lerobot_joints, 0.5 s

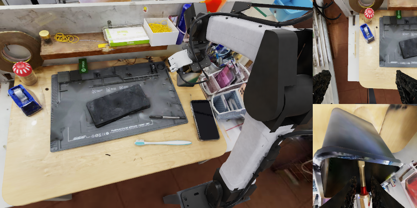R joints -5 114 86 -44 19 -103, 438 -330 89, 26 -35 -90, 96 13 23, 23. L joints 12 76 100 -84 5 11, 274 285 327, 50 2 -87, -1 -100 -2, 94. Camera 53 2 565, 45 -25 -86, -27 -95 13
{"right_j1.pos": -4.6, "right_j2.pos": 113.6, "right_j3.pos": 86.4, "right_j4.pos": -44.5, "right_j5.pos": 19.0, "right_j6.pos": -102.8, "right_grip.pos": 24, "left_j1.pos": 12.1, "left_j2.pos": 76.1, "left_j3.pos": 100.0, "left_j4.pos": -84.0, "left_j5.pos": 5.2, "left_j6.pos": 10.9, "left_grip.pos": 100}

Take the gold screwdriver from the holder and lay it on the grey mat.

{"right_j1.pos": -4.7, "right_j2.pos": 115.6, "right_j3.pos": 84.5, "right_j4.pos": -41.6, "right_j5.pos": 18.7, "right_j6.pos": -102.9, "right_grip.pos": 23, "left_j1.pos": 12.1, "left_j2.pos": 76.1, "left_j3.pos": 100.0, "left_j4.pos": -84.0, "left_j5.pos": 5.2, "left_j6.pos": 10.9, "left_grip.pos": 100}
